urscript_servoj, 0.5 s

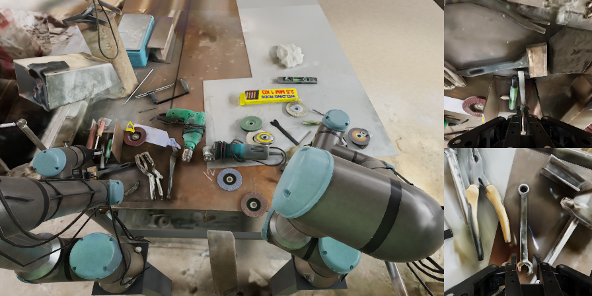R joints 61 -100 144 -135 -90 -135, 333 -361 53, 0 0 -100, -96 -29 0, 30. L joints 91 -92 154 -190 -86 -5, 407 485 104, 61 7 -79, -12 99 0, 5. Camera -160 -17 969, 55 0 -83, -2 -100 -1
servoj([1.0700, -1.7445, 2.5219, -2.3487, -1.5722, -2.3608]) # right
rq_move(169) # right
servoj([1.5829, -1.6034, 2.6955, -3.3196, -1.5083, -0.0823]) # left
rq_move(239) # left

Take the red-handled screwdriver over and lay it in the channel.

servoj([1.0656, -1.6844, 2.5563, -2.4433, -1.5722, -2.3741]) # right
rq_move(167) # right
servoj([1.5857, -1.3905, 2.7087, -3.5454, -1.5103, -0.0795]) # left
rq_move(255) # left
